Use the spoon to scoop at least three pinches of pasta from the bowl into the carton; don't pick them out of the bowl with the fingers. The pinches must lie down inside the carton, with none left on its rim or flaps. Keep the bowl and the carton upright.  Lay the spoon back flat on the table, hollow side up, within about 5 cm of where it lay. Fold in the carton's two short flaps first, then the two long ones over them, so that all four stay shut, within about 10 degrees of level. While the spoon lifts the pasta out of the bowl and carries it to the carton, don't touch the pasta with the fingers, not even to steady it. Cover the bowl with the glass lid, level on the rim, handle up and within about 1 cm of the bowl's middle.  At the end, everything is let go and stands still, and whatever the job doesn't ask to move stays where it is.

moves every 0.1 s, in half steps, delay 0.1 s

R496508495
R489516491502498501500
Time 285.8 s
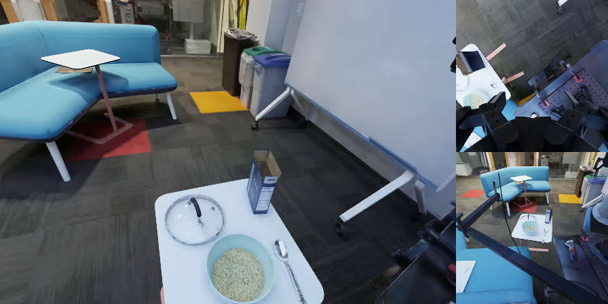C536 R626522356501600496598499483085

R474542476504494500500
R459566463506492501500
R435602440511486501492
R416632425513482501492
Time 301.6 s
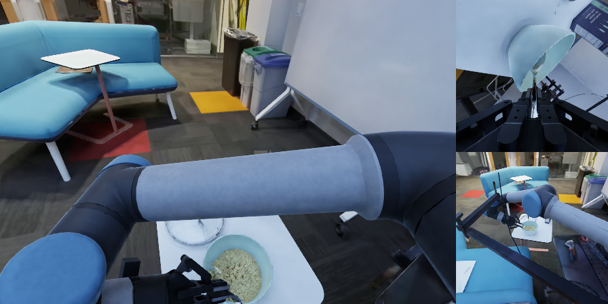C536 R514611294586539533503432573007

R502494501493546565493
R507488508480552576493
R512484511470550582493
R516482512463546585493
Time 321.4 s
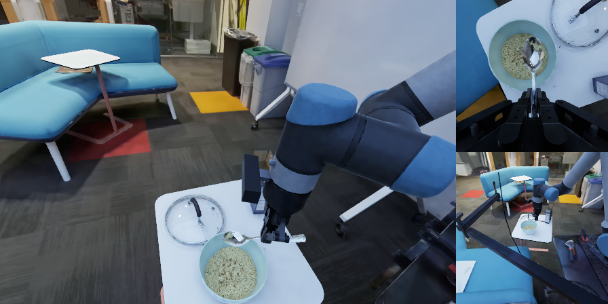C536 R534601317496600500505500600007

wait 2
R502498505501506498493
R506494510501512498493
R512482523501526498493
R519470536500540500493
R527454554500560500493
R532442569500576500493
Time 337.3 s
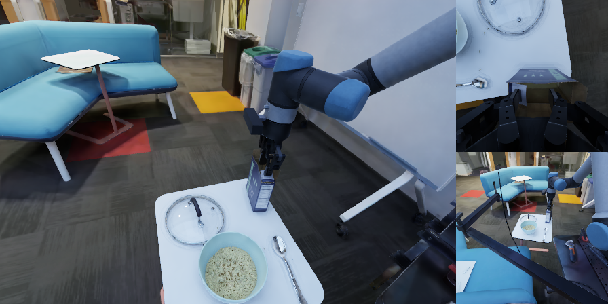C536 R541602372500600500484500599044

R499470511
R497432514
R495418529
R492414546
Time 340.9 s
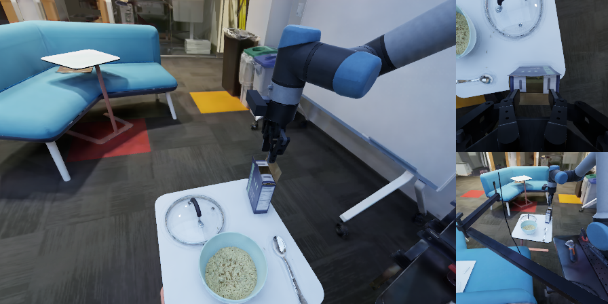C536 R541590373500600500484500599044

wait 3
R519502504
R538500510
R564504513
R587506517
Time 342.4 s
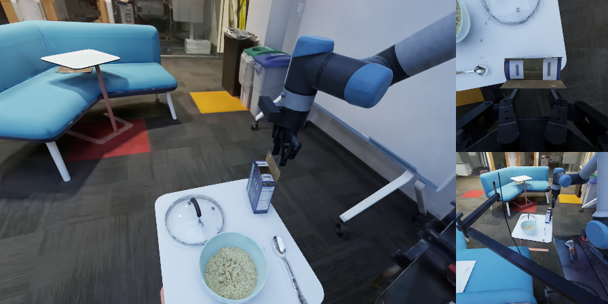C536 R548594375499600501484499599045

R450542490
R457546492
R467548493
R477548496
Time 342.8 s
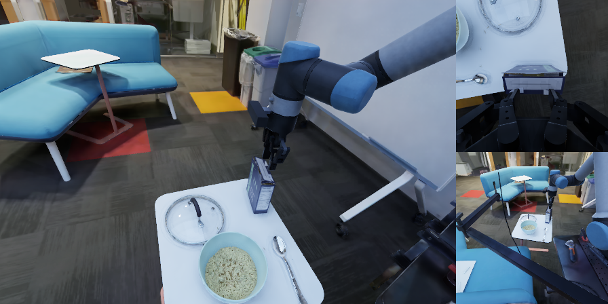C536 R542598374499600500484500599044

R484532496
R489518499
R489488499
R489464499
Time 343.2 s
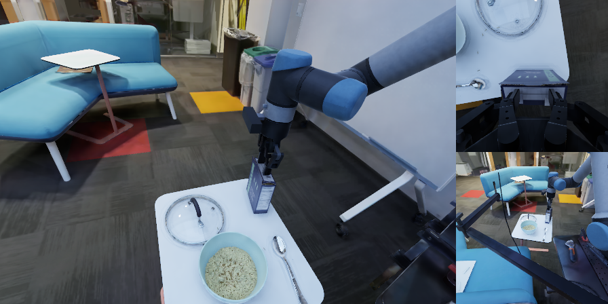C536 R540601373500600500484500599044

R469464494
R448470491
R448484491
R451496493
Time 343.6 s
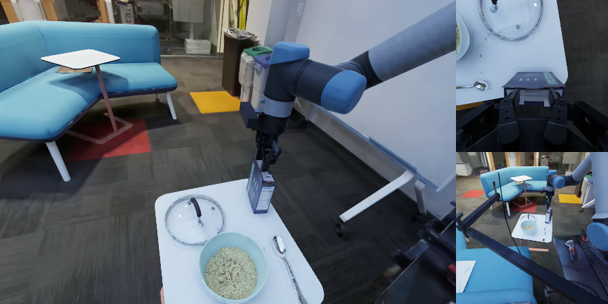C536 R537597373500600500484500599044

R475508495
R497516498
R515520502
R526522503
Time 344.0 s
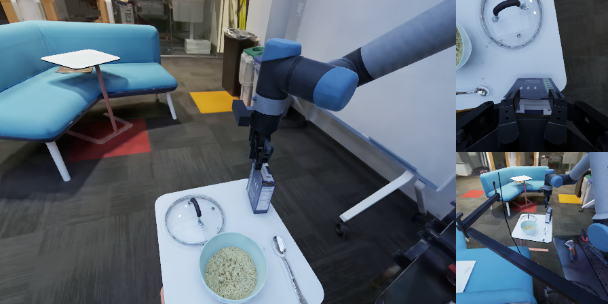C536 R532597372499600500484499599044

R532524504
R536526506
R534526505
R531524506
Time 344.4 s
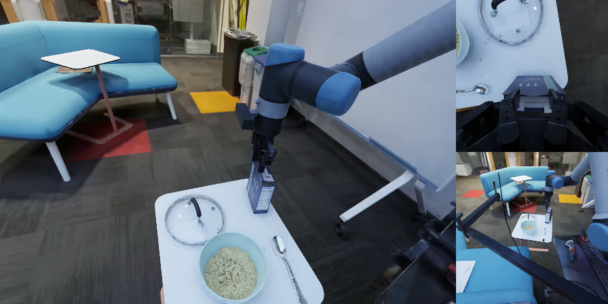C536 R535599372500600500484500599044

R525524505
R521524503
R517520503
R513518501
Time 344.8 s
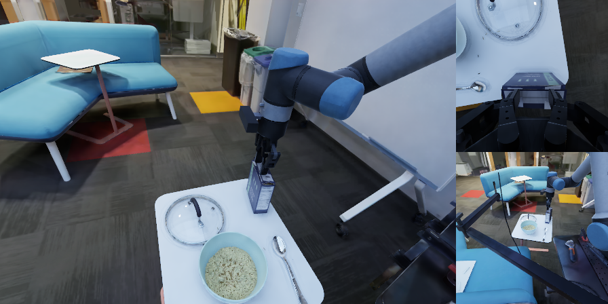C536 R538601373499600501484499599044

R511514501
R509512500
R507510499
R507510499
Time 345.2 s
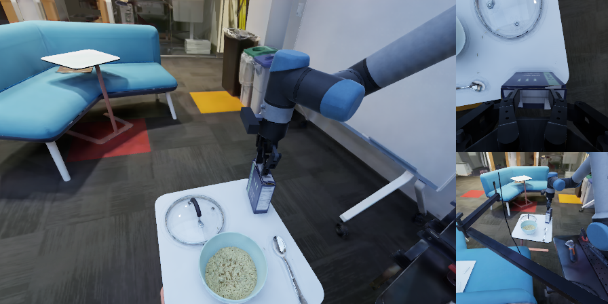C536 R538602373499600501484499599044

R504510500
R504508500
R502504501
hold
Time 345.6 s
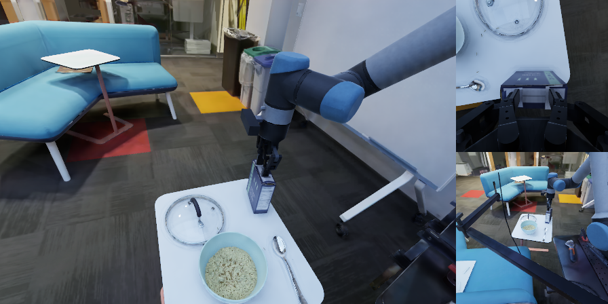C536 R539603373500600500484500599044

hold
hold
R498498499
R498500499
hold
hold
hold
R500502500
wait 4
R500502500
R501504498
hold
hold
hold
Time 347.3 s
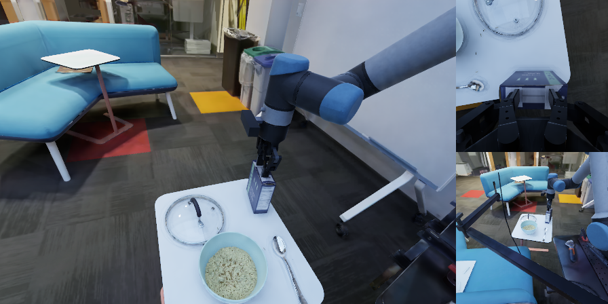C536 R539604373500600500484500599044

hold
R500502500
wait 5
R500498500
R501496498
R501494498
R501494498
R501488498
R501482498
R488472493500510500500
R476464486500520500500
R439468470500548500500
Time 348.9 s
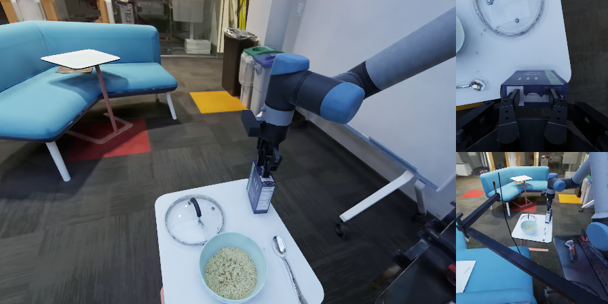C536 R539603373500600500485500599044

R406472456502572501500
R373488440502596501500
R351506427502614501500
R342524422500622500500
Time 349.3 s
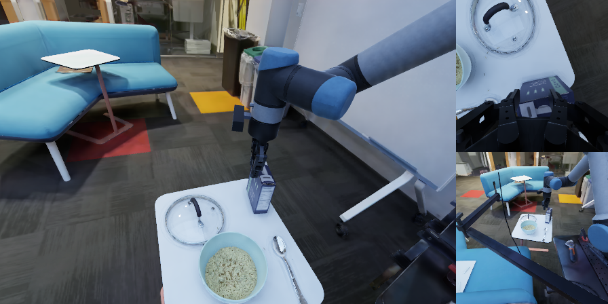C536 R530600368500600500511500599044

R338536420500624500500
R350544424500616500500
R361548428500608500500
R382544440500590500500
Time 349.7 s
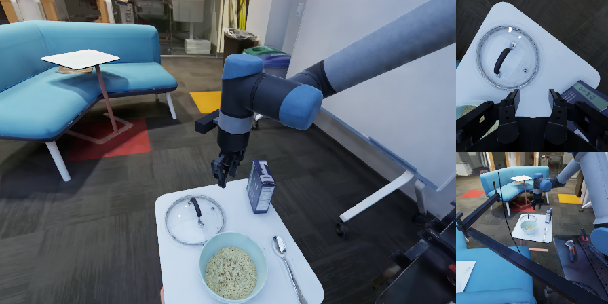C536 R512604359500600500558500582044

R401540448500576500500
R425532462500556500500
R444524473500542500500
R463514484500526500500
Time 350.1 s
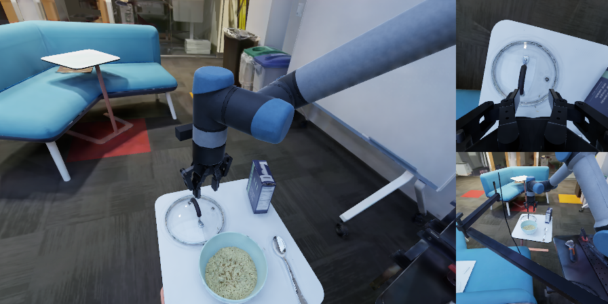C536 R499610352501600500582500558044

R477506492500516500500
R487502495499508502500
R492498498
R496498500
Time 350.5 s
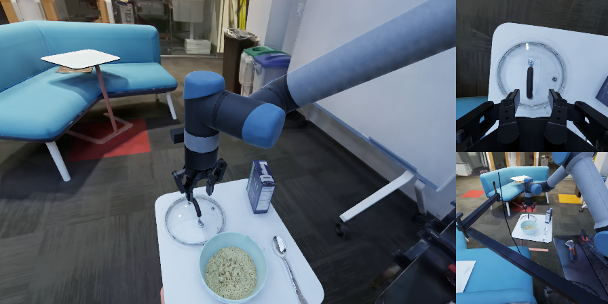C536 R496611351501600500586500551044

R496496500
R497498501
R497498501
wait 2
R499504502
R499510502
R496528502503502499494
R495544502503504499494
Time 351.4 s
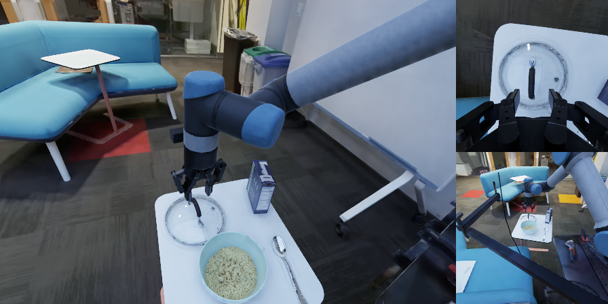C536 R496612350500600499587500550044

R493556501503506499491
R493564501501506498491
R493558501501506498494
R496550500501504498495
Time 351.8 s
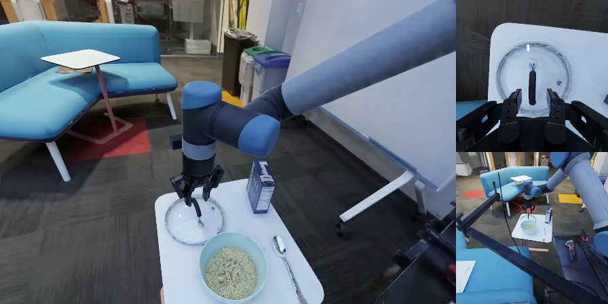C536 R495617351500600500588500548037

R497534501500502500493
R498522499500502500493
R500512500500500500494
R501506498
